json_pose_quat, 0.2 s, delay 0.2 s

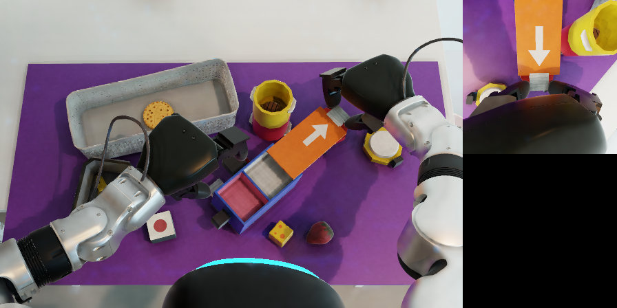R 406 -115 66, -4 33 -94, 68 70 22, 24, tips -30 68 135, -29 99 127, -56 41 57. L 279 49 118, 15 -43 -89, 66 -63 41, 53, tips 6 52 133, 7 114 137, 44 42 57. Camera 13 6 855, 37 4 -93, 8 -100 -1
{"right": {"position": [0.406, -0.115, 0.066], "rotation": [0.080, -0.356, -0.919, -0.150], "gripper": 0.024, "thumb": [-0.030, 0.068, 0.135], "index": [-0.029, 0.099, 0.127], "middle": [-0.056, 0.041, 0.057]}, "left": {"position": [0.279, 0.049, 0.118], "rotation": [0.231, 0.903, 0.361, -0.011], "gripper": 0.053, "thumb": [0.006, 0.052, 0.133], "index": [0.007, 0.114, 0.137], "middle": [0.044, 0.042, 0.057]}}

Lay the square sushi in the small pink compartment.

{"right": {"gripper": 0.000}, "left": {"position": [0.253, 0.075, 0.124], "rotation": [0.200, 0.932, 0.276, 0.126], "gripper": 0.059, "index": [0.007, 0.113, 0.137]}}
